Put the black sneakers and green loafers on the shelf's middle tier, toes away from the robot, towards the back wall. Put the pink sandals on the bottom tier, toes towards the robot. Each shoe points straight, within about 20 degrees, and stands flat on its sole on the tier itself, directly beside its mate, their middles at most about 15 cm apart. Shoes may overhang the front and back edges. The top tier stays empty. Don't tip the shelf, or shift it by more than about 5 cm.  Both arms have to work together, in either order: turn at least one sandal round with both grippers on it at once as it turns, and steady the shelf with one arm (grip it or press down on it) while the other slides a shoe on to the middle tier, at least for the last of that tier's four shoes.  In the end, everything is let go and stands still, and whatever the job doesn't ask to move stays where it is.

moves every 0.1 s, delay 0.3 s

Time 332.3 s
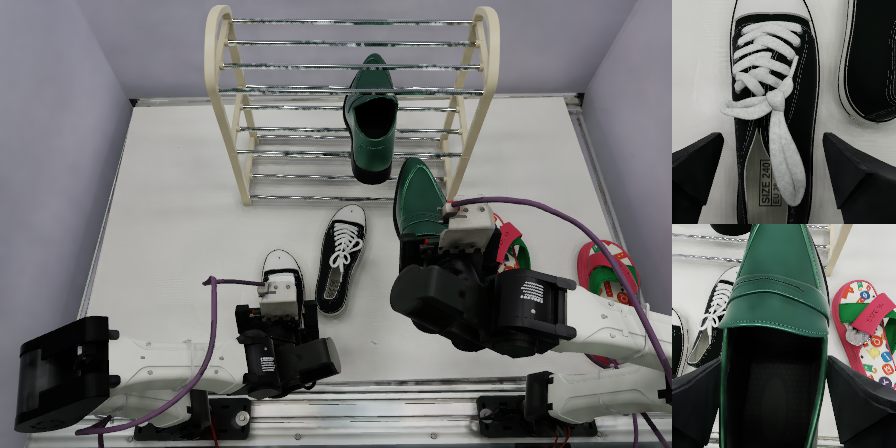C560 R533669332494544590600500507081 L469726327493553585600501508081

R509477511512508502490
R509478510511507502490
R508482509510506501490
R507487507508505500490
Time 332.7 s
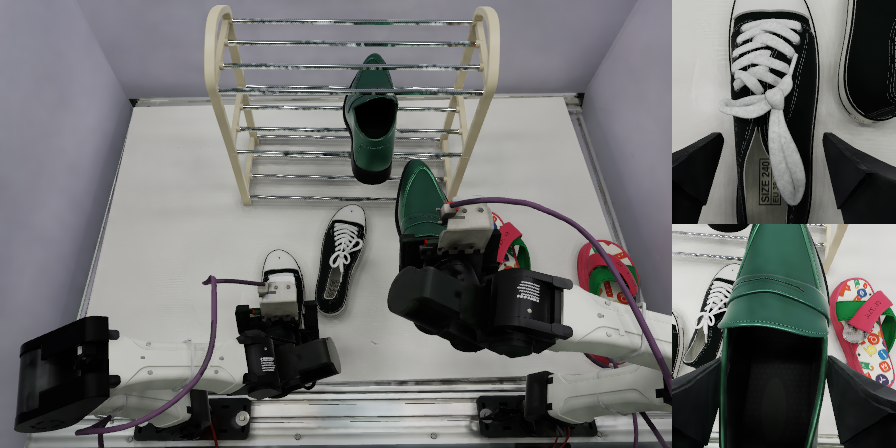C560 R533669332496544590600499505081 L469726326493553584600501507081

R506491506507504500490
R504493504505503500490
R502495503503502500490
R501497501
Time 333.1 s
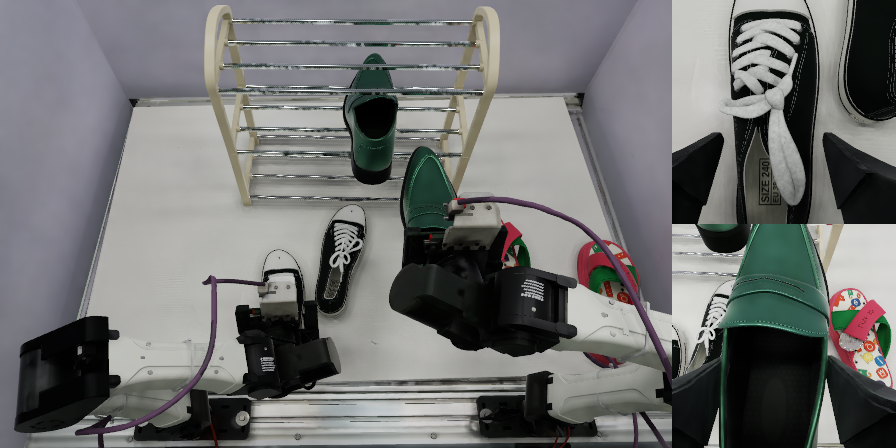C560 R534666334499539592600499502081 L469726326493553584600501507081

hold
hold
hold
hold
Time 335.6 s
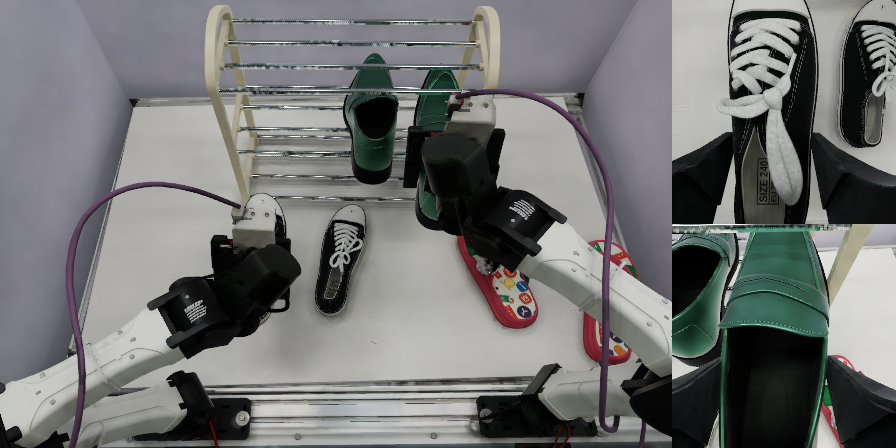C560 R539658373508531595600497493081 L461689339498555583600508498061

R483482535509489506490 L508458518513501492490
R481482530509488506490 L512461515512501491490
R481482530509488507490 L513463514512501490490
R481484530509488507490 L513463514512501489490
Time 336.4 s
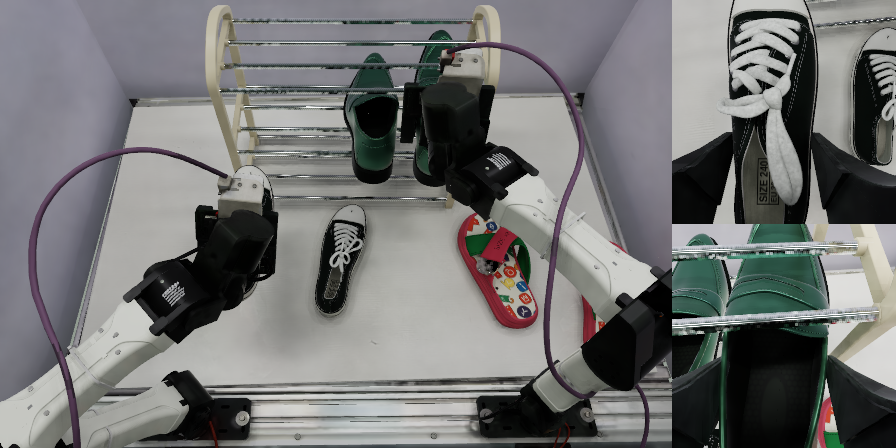C560 R540659394511529595599495490081 L457679346498552585599511496061

R483505514501489507490 L504490506505500496490
R482506511501489507490 L502495503503499497490
R483509509500489508490 L501498501
R484512508499490507490
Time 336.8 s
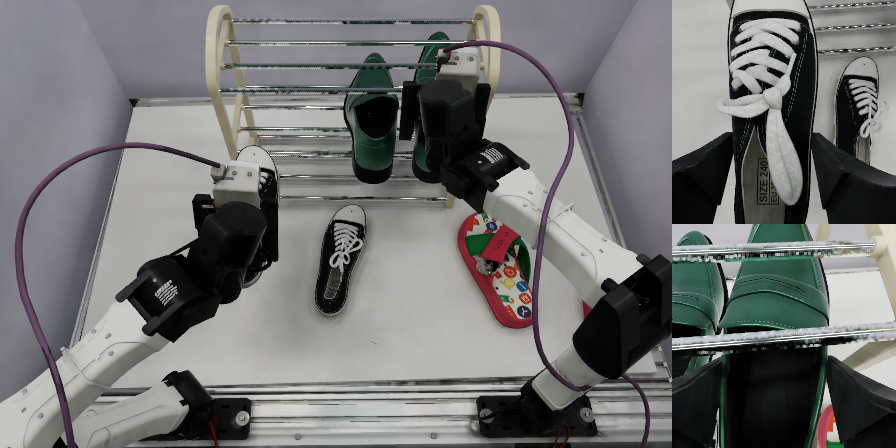C560 R541664398512531594599495489081 L460672348501545589600504496061

R485515507499490507490
R486513506499490506490 L499502499
R485511506500490506490 L499503499
R485506506501490507490 L499503499
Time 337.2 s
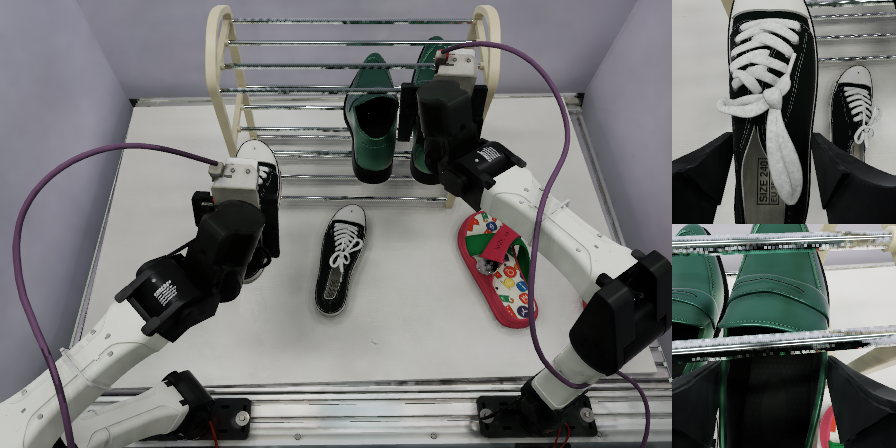C560 R540666399511532594599495490081 L461671349502543590600503496061

R485503506501490507490 L499503499
R485503506501490507490 L499503500
R485502506501490507490 L498503500
R486501506502491506490 L499503500
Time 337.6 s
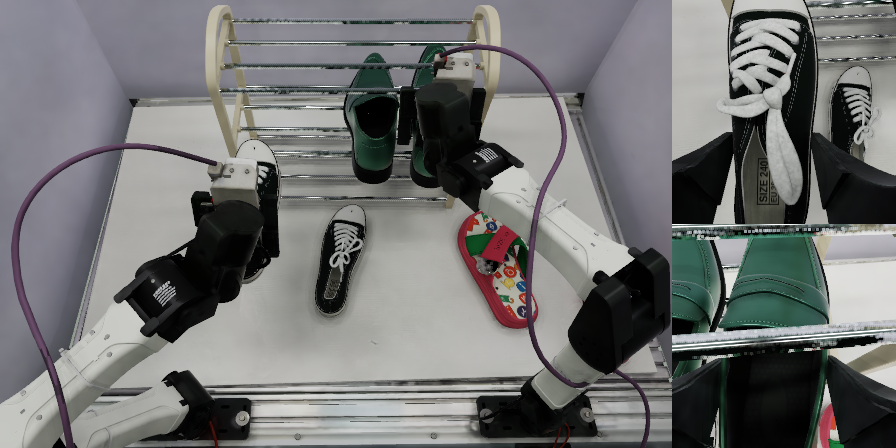C560 R540669399511534593599495490081 L460670349502542591600502496061

R485499505502492506490 L499503500
R485496504503492505490 L500503499
R487494503502494504490 L499503500
R491496501501495503490 L500503499
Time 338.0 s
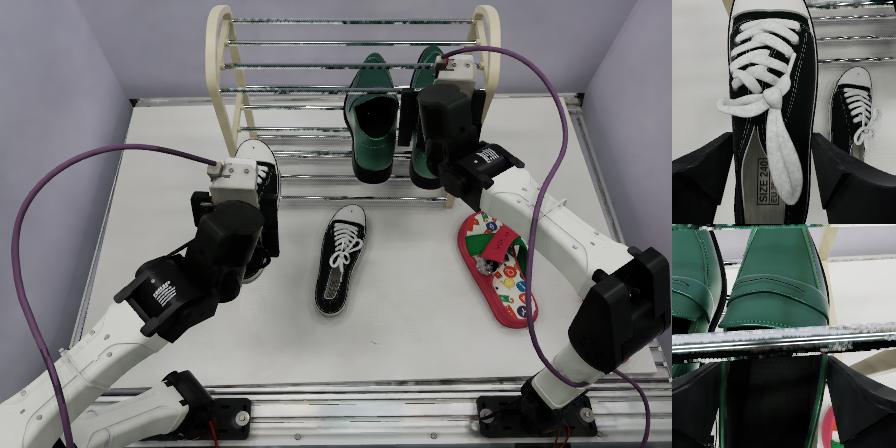C560 R540670400508536593600497492081 L460670349502542591600502497061

R495498500 L499503500
R498498500 L500503499
L499503500
R501498500 L500502499
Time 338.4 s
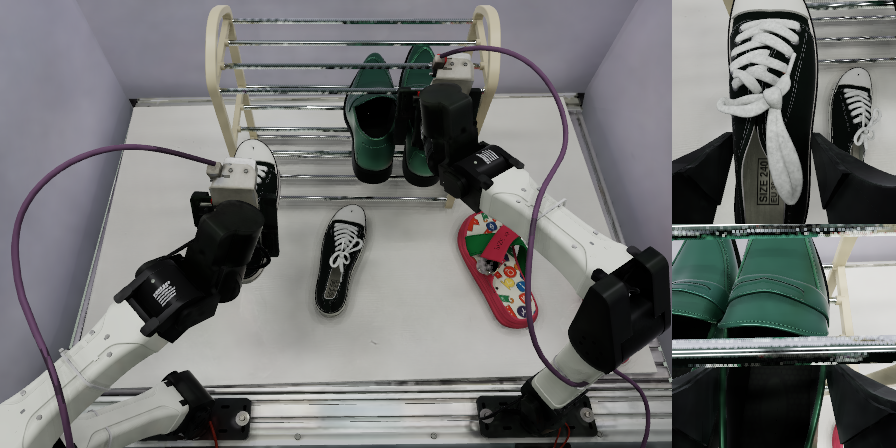C560 R537670401501534594600501498081 L460670349502542591600502497061

R502498500
R502498500
R502498500
R502498500
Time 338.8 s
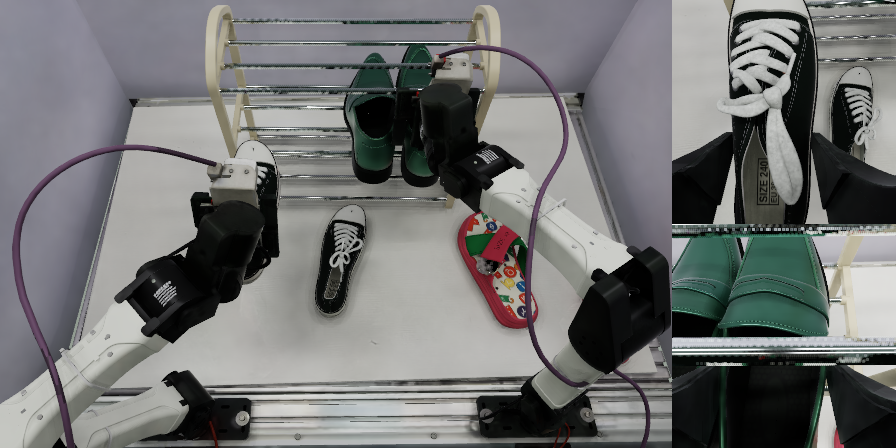C560 R536670401500534594600501499081 L460671349502543591600502497061

R502498500
R502498500
R502498500
R502498500500501499514 L508496510500504500490
R501498500500501499508 L517490521501508498490
R501498500501501499508 L519488537502508498490
R501504498 L519481551504508496490
R503520484494501496500 L517473563507507495490
R506526474491502495500 L515466570509507494490
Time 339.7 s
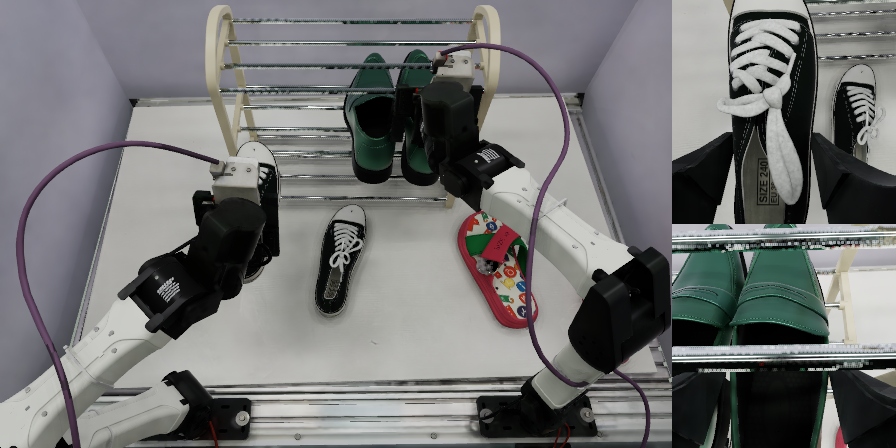C560 R536667402501531595600503498086 L460673351501545589600504497061

R509524455491503494500 L514464574510507495490
R510520441491504494500 L514465576510507496490
R505512431492503495500 L513469574510506496490
R503507430493503497500 L512472572509506497490
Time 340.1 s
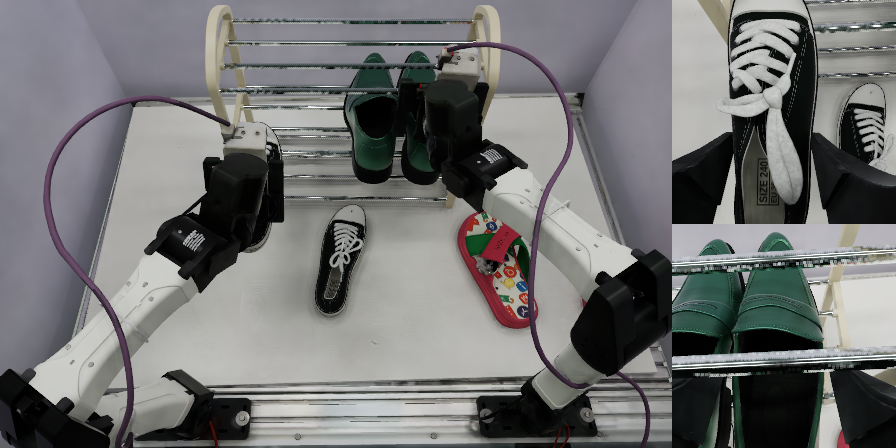C560 R538665401504529596600504495087 L460674368499548588600505498061

R499517436492505498500 L510478560509505497490
R496530442491507497500 L509484548509505497490
R483551446488507496500 L509490532509505497490
R472565448487506495500 L509492523509505497490
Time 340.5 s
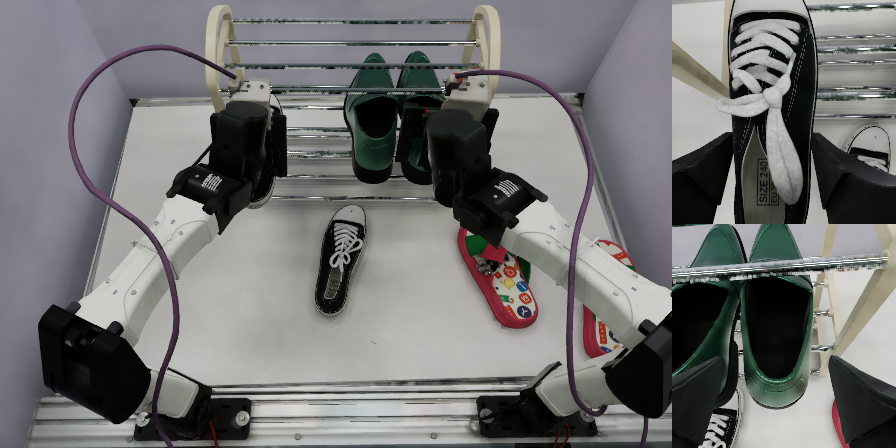C560 R537661385504528596600505494087 L460673386498548587600505499061

R462573450486504495500 L509493518509505497490
R458579453487504494500 L508498515508505497490
R457583457487504492500 L507500511506505498490
R458582457488503492500 L506498509505505498490
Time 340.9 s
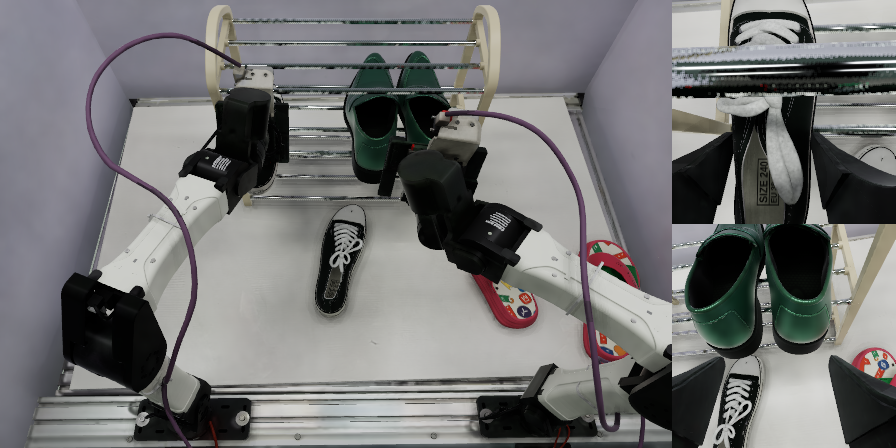C560 R528664367503531595599512493087 L461677396498548588600505500061

R459576458490503492500 L507497507503505499490
R459568460493503494500 L507497507503505499490
R464559463495503494500 L506497506503505499490
R471556466496502493500 L506497506503505499490
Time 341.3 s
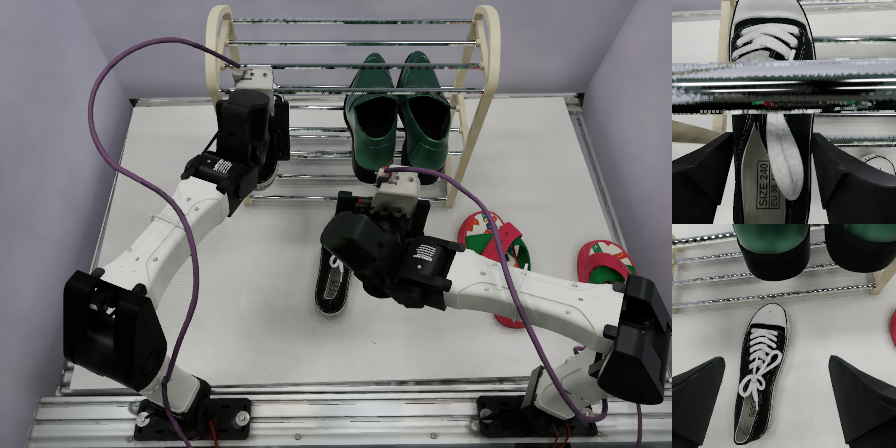C560 R509684354502541591599510493087 L461677398498545589600504500061

R484547473497501490500 L506497506503504499490
R493539479498500488500 L505497504502503499490
R504526487499501488500 L504497503
R510517493500501489500 L502498501
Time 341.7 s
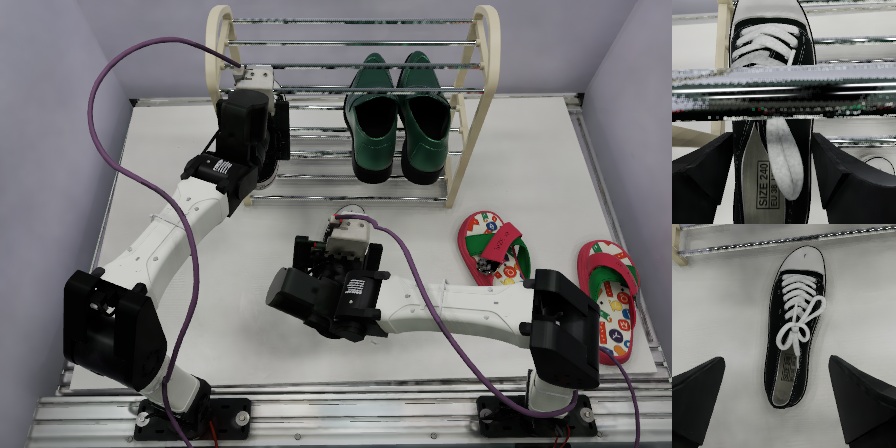C560 R493701344500546589599511494087 L461677399500544590600503498061

R515511495500501489500 L501498500
R516510496500501488500 L500498500
R516510496500501488500 L499498500
R515510496500501488500 L499498500
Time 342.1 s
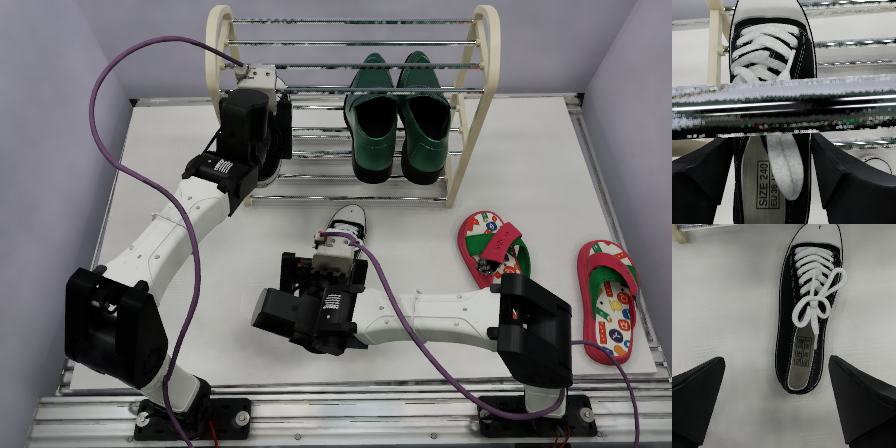C560 R489706340500547588599511494087 L462677400503543590600503496061

R515511496500500489500 L499498500
R512510496500500490500 L499498500
R509506497500500493500 L499498500
R507504498500500495500 L499498500
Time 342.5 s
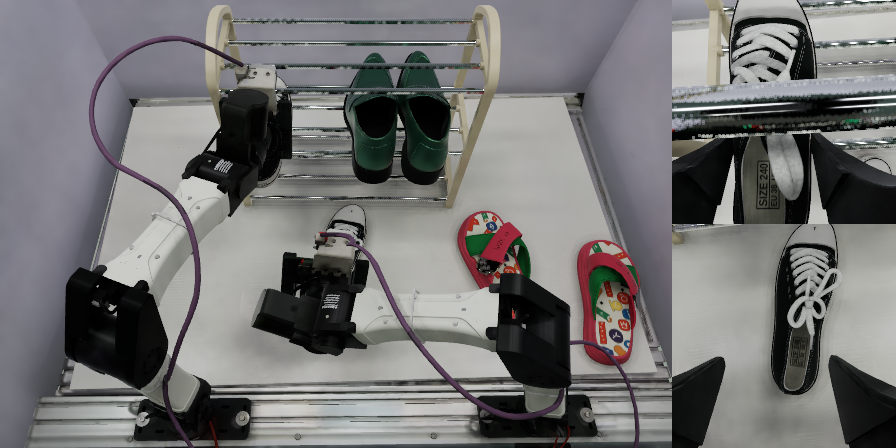C560 R490707340502547588599508493087 L462677400503543590600503496061

R504503499 L499498500
R502501500 L499498500
hold
hold
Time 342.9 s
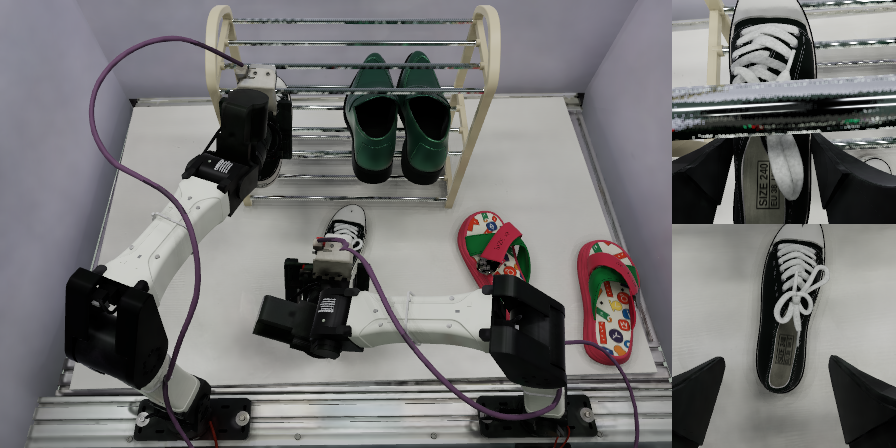C560 R492708339506547588600501493087 L462677400503543590600503496061

hold
R499504507500501502492 L499498500500499500514
R499508515500503503492 L499498500500499500514
R501515527501507503494 L499498500501499500513
R503522536501509502500 L500503497
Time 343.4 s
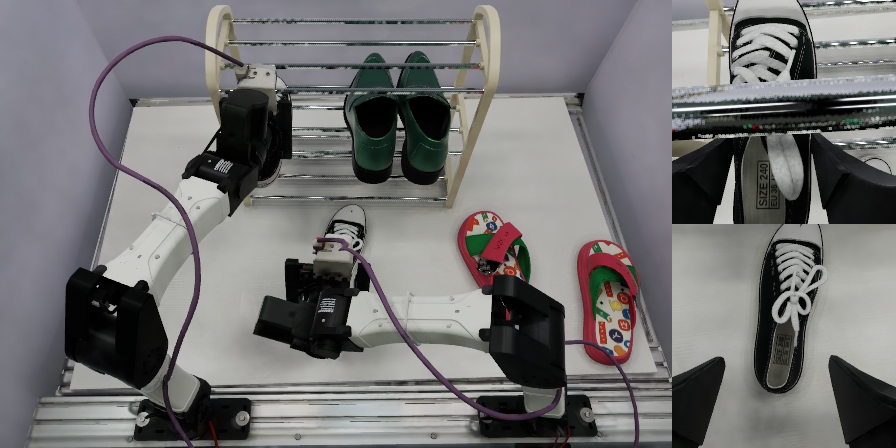C560 R493708339506547588600500493087 L462677400503543590600503496061

R507529541500511501500 L497510484495499502500
R506529540500511502500 L495514473493498502500
R503524530501507503500 L493511453492498503500
R498520521501505504500 L492512436490498503500
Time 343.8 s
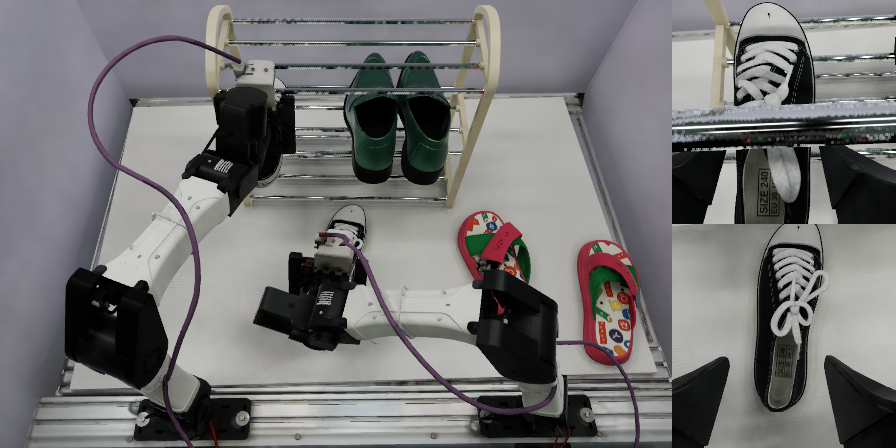C560 R493713345510547588599501488080 L462675401502539592600502497073

R497516514501503504500 L503509430490507502500
R500517509500502501500 L511505434490514500500
R502514508 L511507448490523500500
R503510507 L511512460488531500500
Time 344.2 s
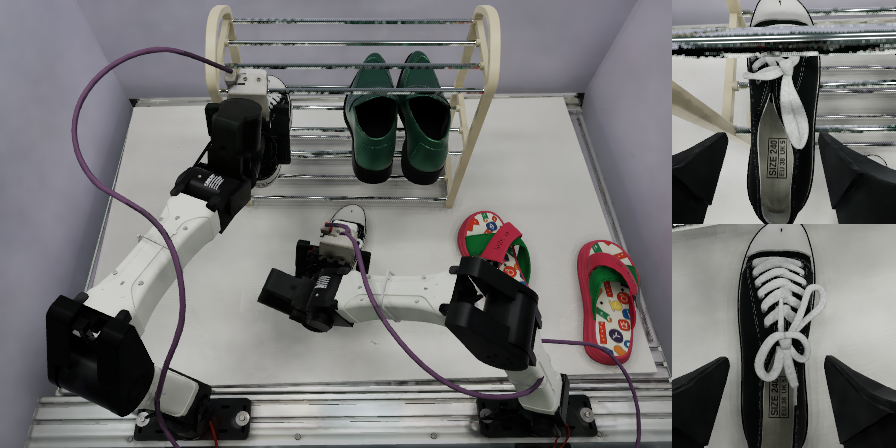C560 R496721353517547587598501480080 L460670391500538593600502499073

R503506506 L503517473489533502500
R502503505 L494519481489533503500
R503503505 L493516486492534503500
R503503505 L496510487494536502500
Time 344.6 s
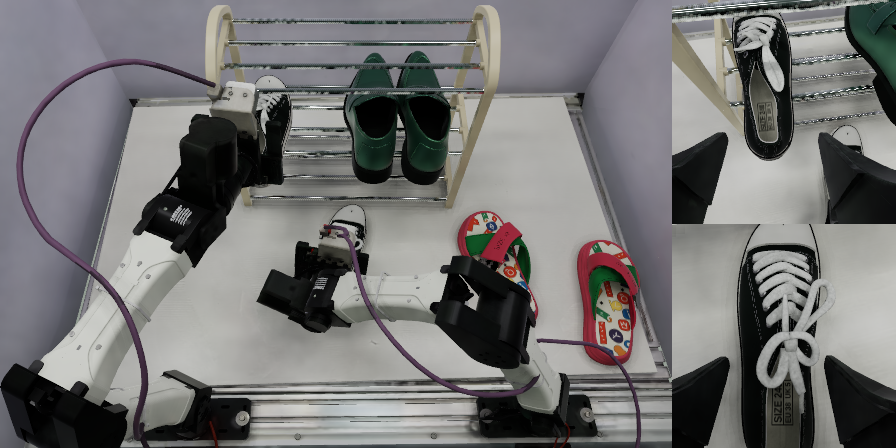C560 R495724354518547587598501479080 L462661378517534592598498483073

R503503504 L499499488499542499500
R502503503 L500489489504546497500
R500503501 L493487495508549495500
R499502499 L486488499510551494500
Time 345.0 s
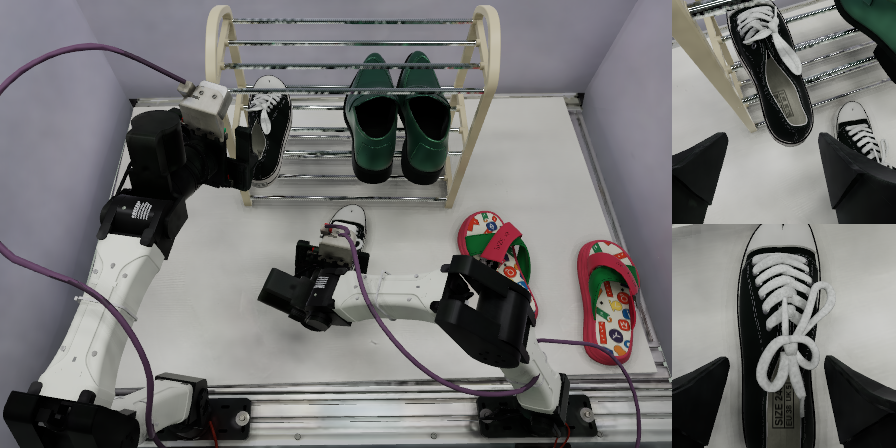C560 R495724355518547587598501479080 L453661377535536586593499463073

L480495510510544493500
L477502517509536492500
L488514521505526492500
L497519524501517492500
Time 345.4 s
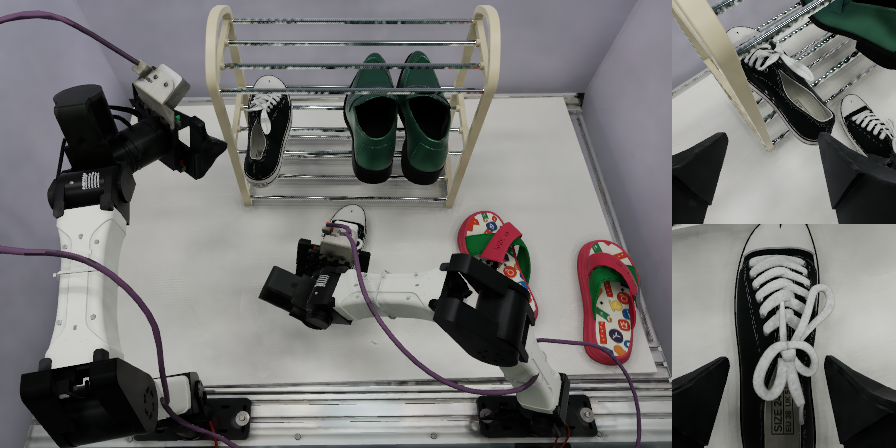C560 R496725355519547586597502478080 L444653380558528576579504438073

L513519522498511494500
L523516521498507495500
L532511518497506496500
L535511517496504496500
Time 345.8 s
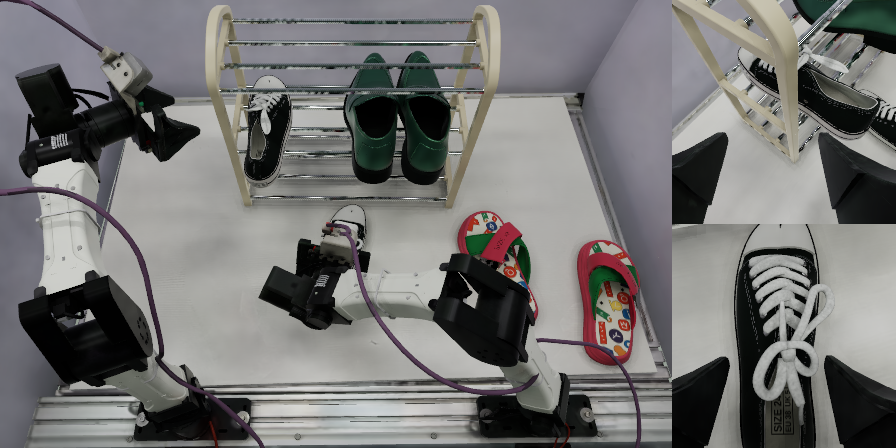C560 R496725355519547586598501478080 L433655391574520564564509424073

L533517513493504495500
L530522510491505495500
L521524505490504495500
L514525502490503496500
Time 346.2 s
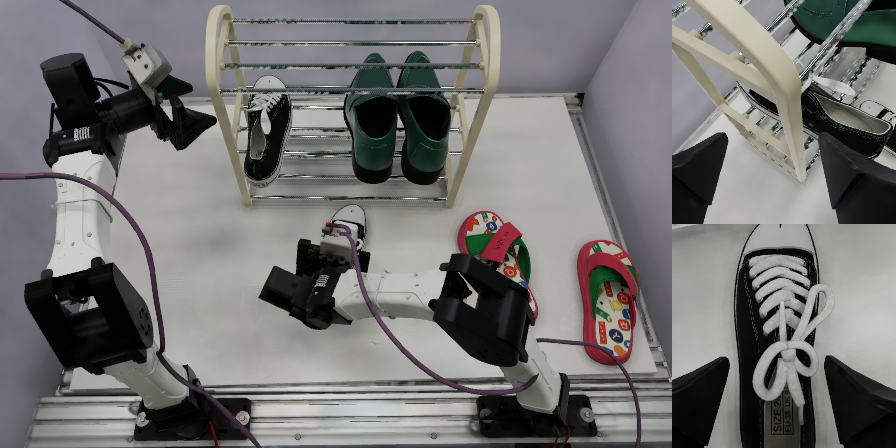C560 R496725355519547586598501478080 L441654397577516562560513421073

L508524499490502496500
L506524498490503496500
L507525497489503496500
L507526496489503496500
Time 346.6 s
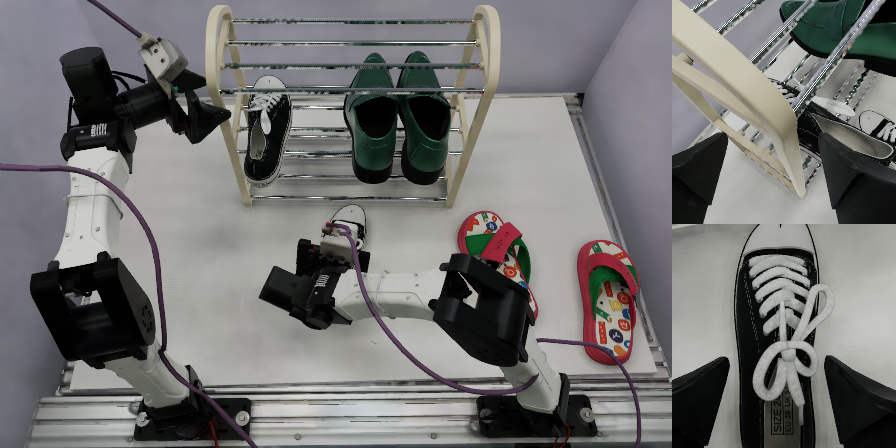C560 R496725355519547586598501478080 L446654400578515561559513420073

L507525496489503496500
L506519496491503497500
L505510496494503498500
L504502495497502499500
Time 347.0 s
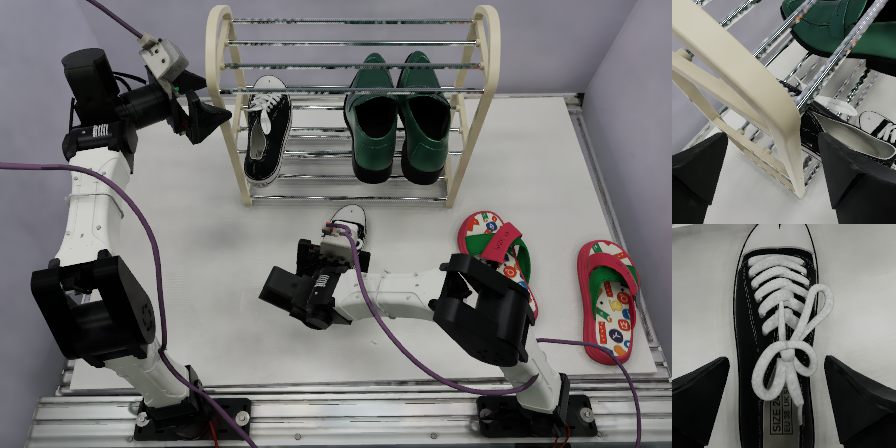C560 R496725355519547586598501478080 L446656400578516560559511420073

L502497496
L502496497
L500495499
L500494500
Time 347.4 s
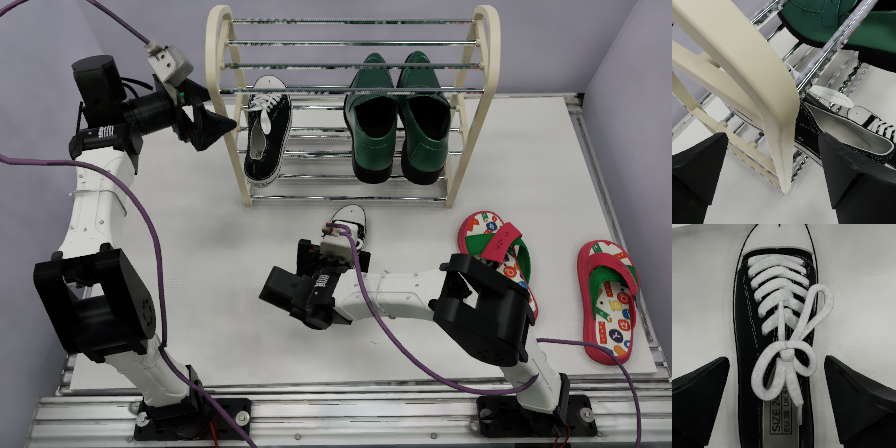C560 R496725355519547586598501478080 L447661400580518558558503419073

L500494500
L499494500
L499494500
L500495500
L499495500
R500500500500500501460 L500499499502500500460
R500500500500500501460 L502503497502500500460
R500500500500500501460 L502504497502500500460
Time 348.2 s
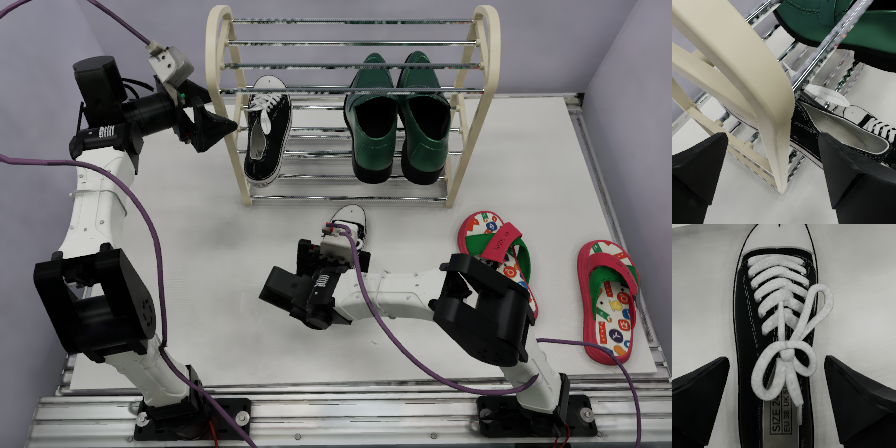C560 R496725355519547586598501478080 L447662399580519557558502418073

R500500500500500500460 L501504497502500500464
R500500500500500500460 L501503498502500500469
R500500500500500500460 L500502500502499501484
R502491499499500499490 L500502500502499501483
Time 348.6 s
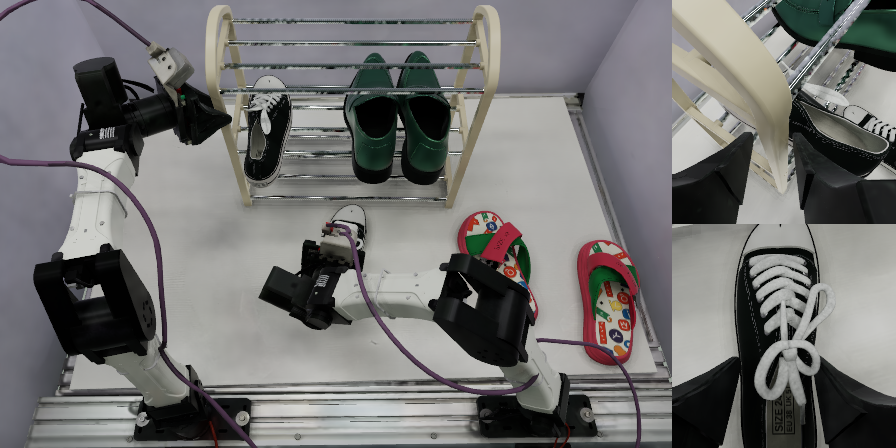C560 R496725355519547586598501478062 L448662399580518557557502418025

R504482498499499497490 L500502500502499501483
R503465495497498497490 L499502500
R501448493497497496490 L499502501
R496422492499493497490 L499502501
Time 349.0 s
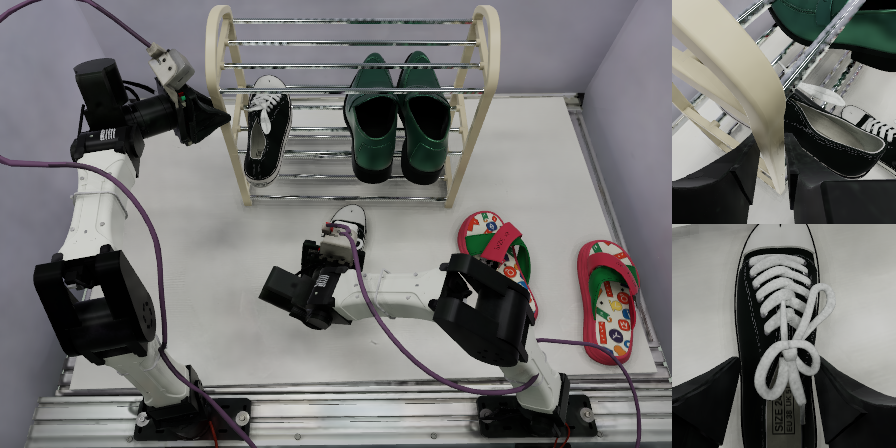C560 R496725355519547586598501478062 L448662398581518556557502418018

R490399494503490499490 L499502502
R483382495509487501490 L499502502
R479375495513485501490 L499502502
R482384495515487501490 L499502502
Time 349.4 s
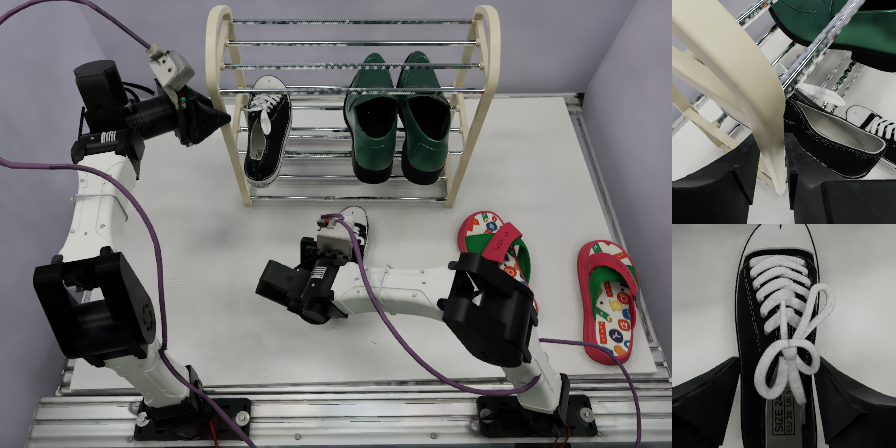C560 R497721353520552583598493481062 L448662398580517557557502418018

R487395496517489500490 L499502502
R494417498515494501490 L499502502
R499433500514497503490 L499502502
R504447503512501505490 L500502501
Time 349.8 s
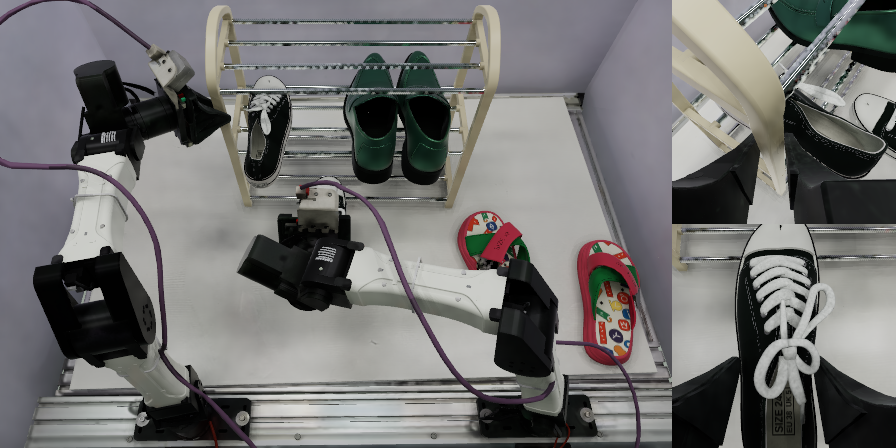C560 R487690351504548587600497498061 L448662398580517557557502418018

R506456504511503505490
R506458505511504507490
R506458505511504508490
R505459505511505508490
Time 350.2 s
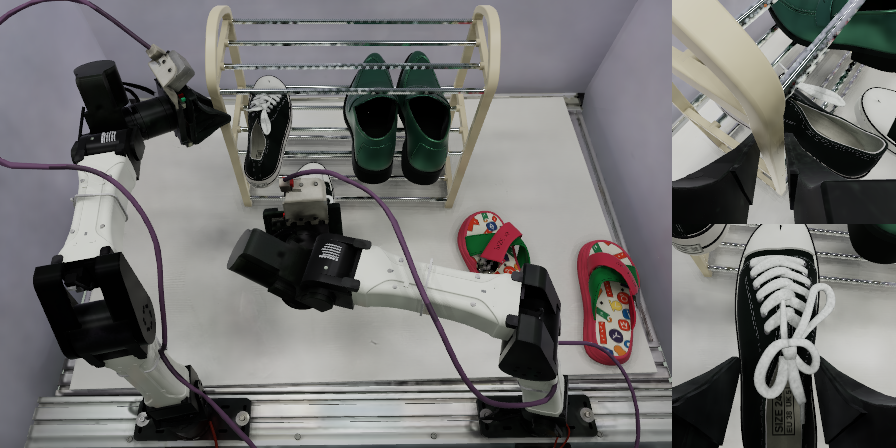C560 R485681349498545589600493506061 L448662398580517557557502418018

R505459505511505508490
R505461505510505509490
R505469505509504507490
R504481504506503504490
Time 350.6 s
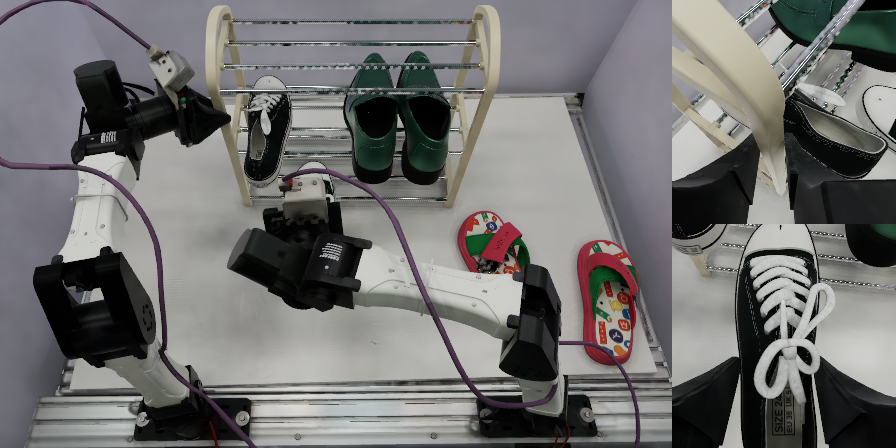C560 R485679349498544590600493506061 L448662398580517557557503418018

R501494504504502502490
R497505502
R496510501
R497512500498500497490
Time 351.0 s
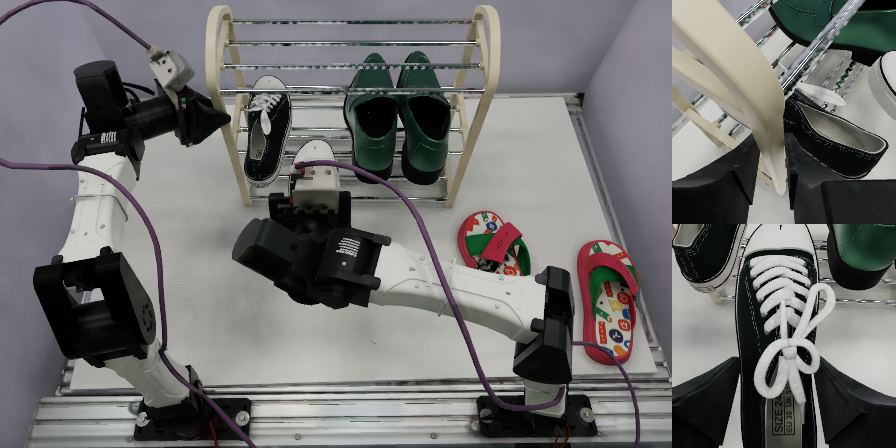C560 R486669350497537593600500503061 L448662398580517557557503418018

R498512500498499497490
R498512500498500497490
R498512500498500497490
R498511500498500497490
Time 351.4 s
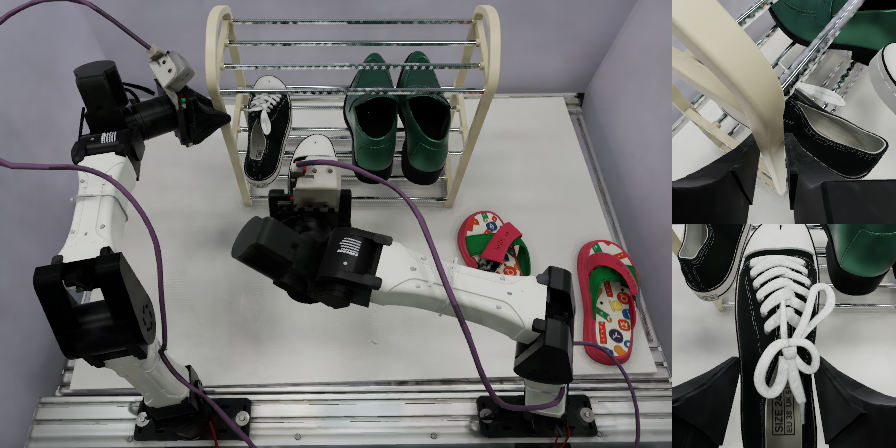C560 R486667350498534594600502501061 L448662398580517557557503418018

R499510499498500497490
R500505499
hold
R501497499
R500497499
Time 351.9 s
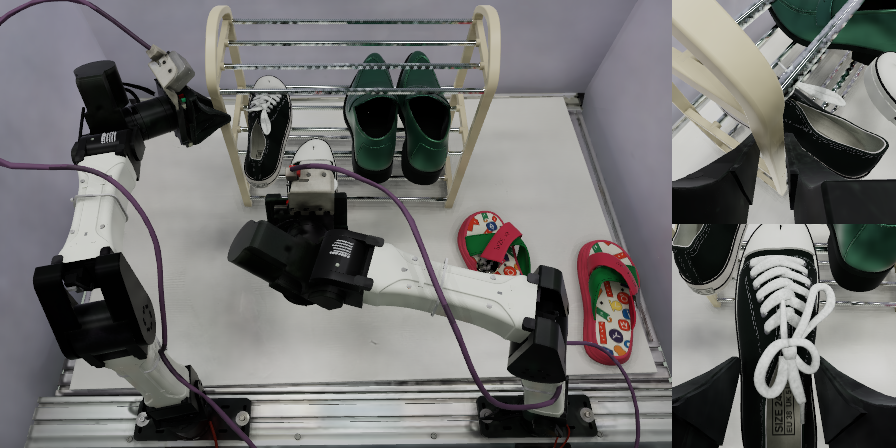C560 R486670351499536593600499501061 L448662398580517557557503418019

R499496500
R499496500
R499496500
R499497500
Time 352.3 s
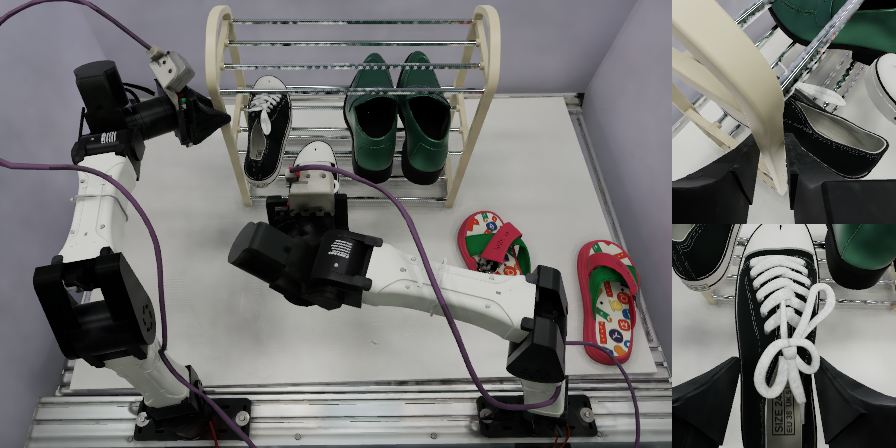C560 R486671350500536593600497501061 L448662398580517557557503418019

hold
hold
hold
hold
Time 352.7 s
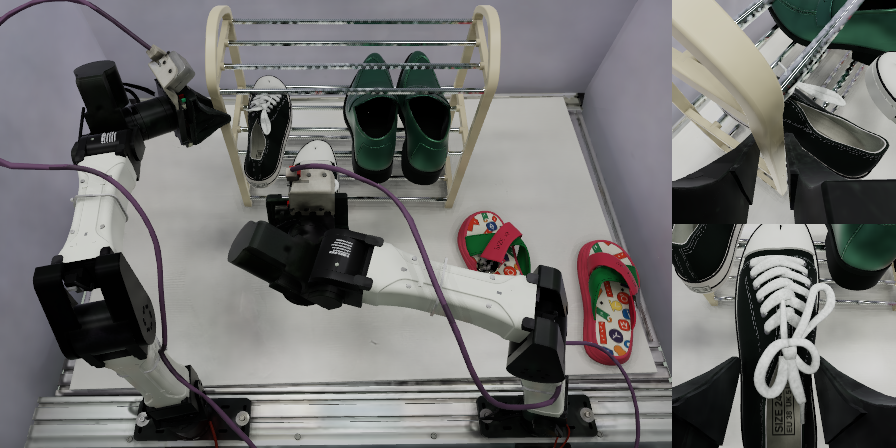C560 R486670350500536593600498501061 L448662398580517557557503418019

hold
hold
hold
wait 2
R496497508500497501490
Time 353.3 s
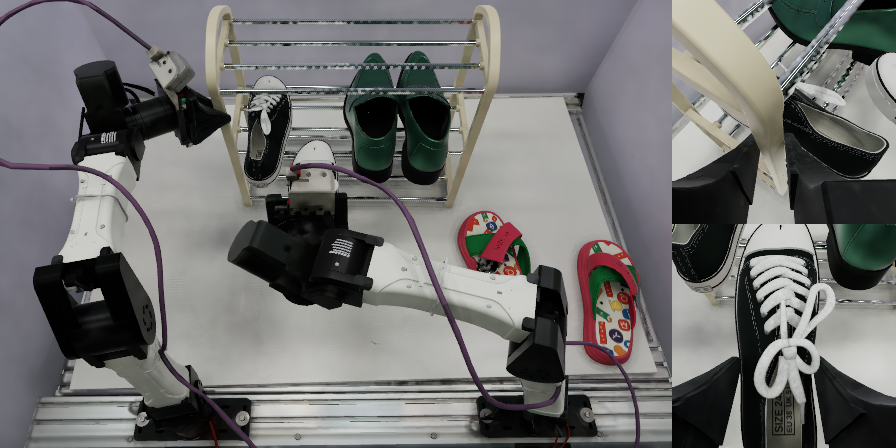C560 R486670350499536593600499501061 L448662398580517557557503418019

R492494516499495502490
R492493528500495502490
R495491538500496501490
R497490550501497501490
R495489556502496501490
R491492561502496501490
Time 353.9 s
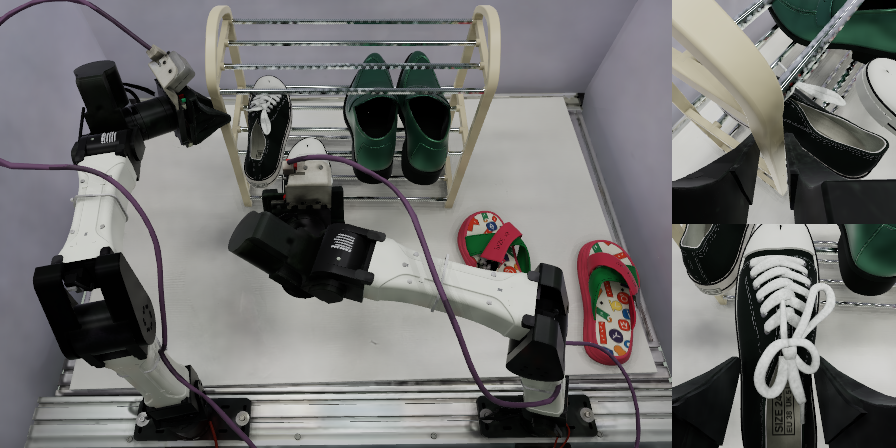C560 R484670354496538592600500505061 L448662398580517557557503418019

R489498564501496500490
R489503563501496499490
R492505560501497499490
R493511548501498499490
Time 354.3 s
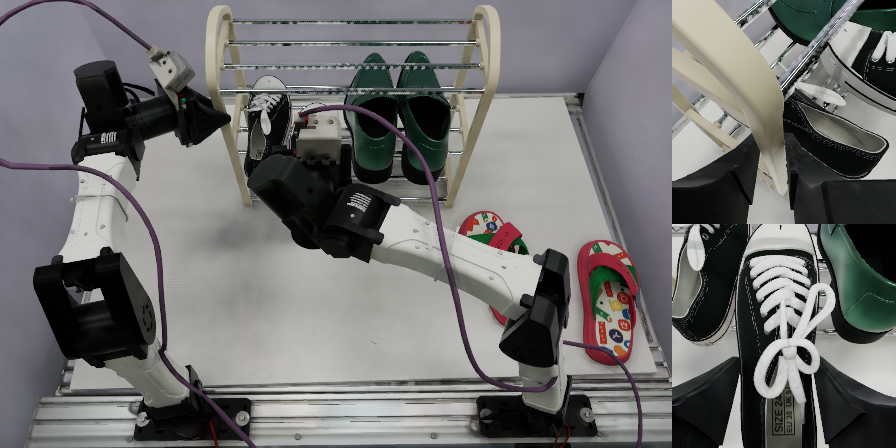C560 R486665370496536593600502503061 L448662398580517557557503418019

R491515538
R490518528502497501490
R488519522502496502490
R489517522502496502490
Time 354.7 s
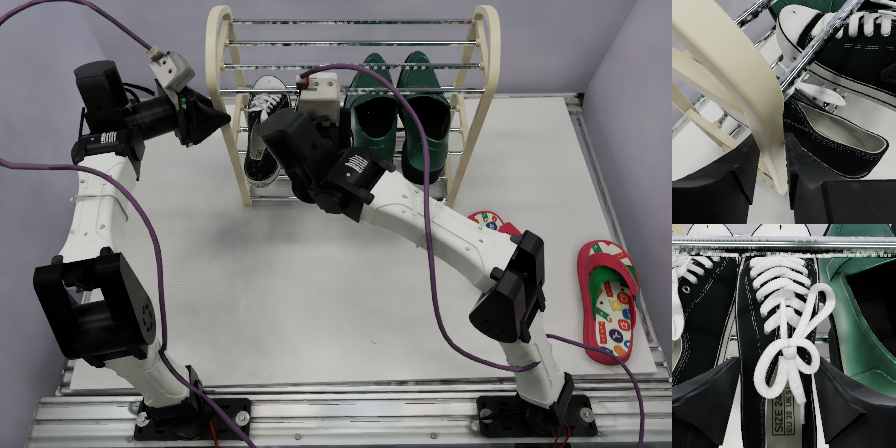C560 R487666386498537593600500502061 L448662398580517557557503418019

R491519524501497501490
R494521527
R496523528500499499490
R495516522
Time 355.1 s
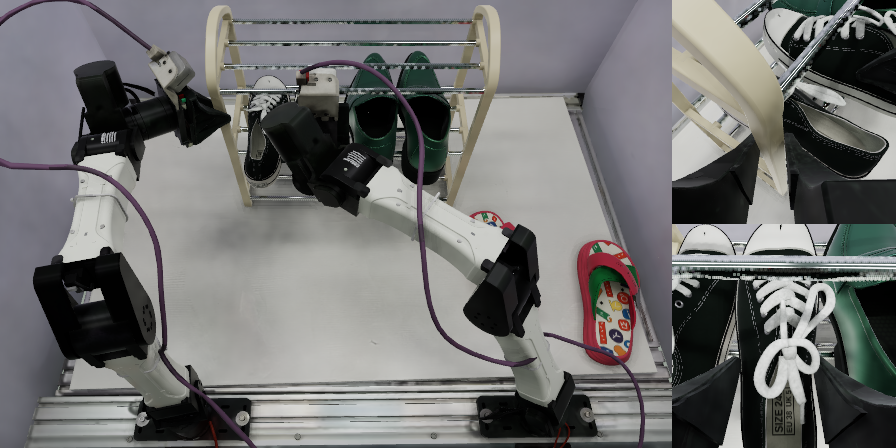C560 R486669392498536593600501502061 L448662398580517557557504418019

R493505515502498502490
R491498510503497503490
R492501509502497502490
R492501509502498502490
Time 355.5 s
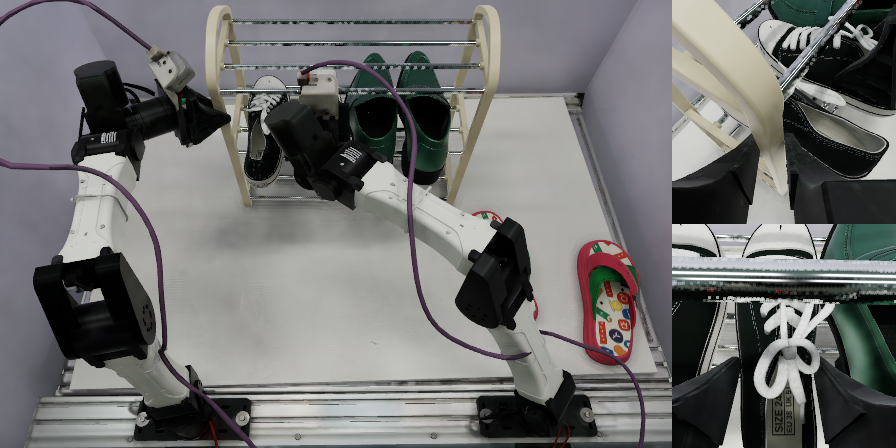C560 R488676398500538593600498501061 L448662398580517557557504418019

R493501508502498502490
R493501508502498503490
R495499505501498502490
R497500503
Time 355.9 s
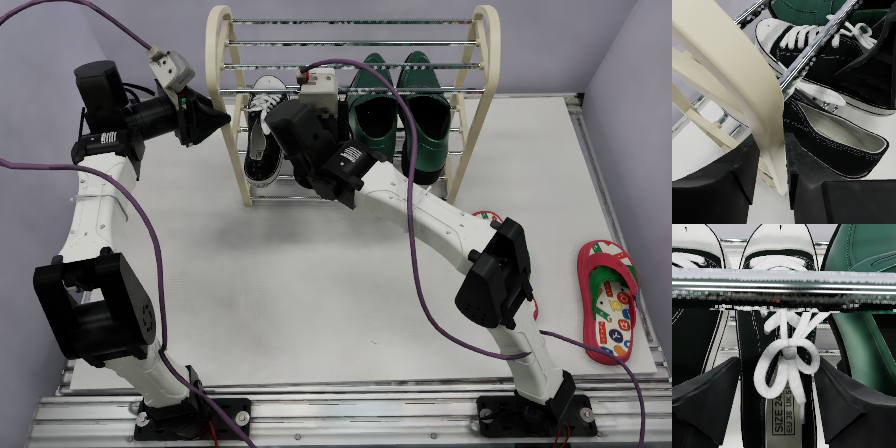C560 R487676398499537593600498502061 L448662398580517557557504418019

R499501501
hold
hold
hold
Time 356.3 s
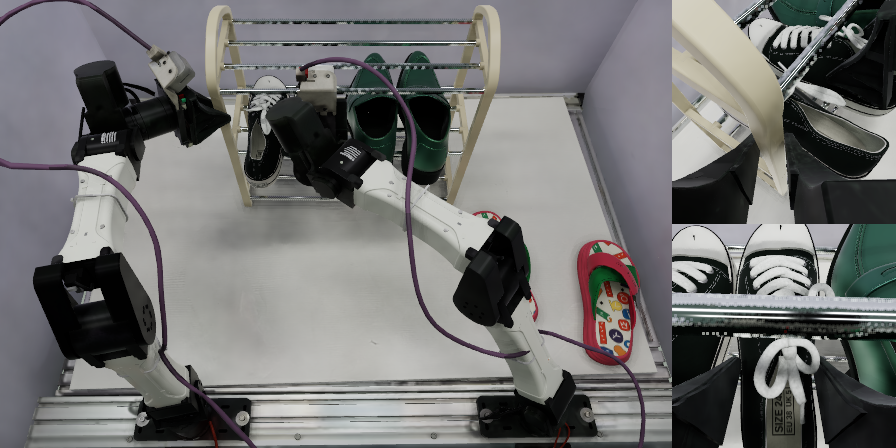C560 R486676400497536593600500503061 L448662398580517557557504418019

hold
hold
hold
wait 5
R500501499500501500514
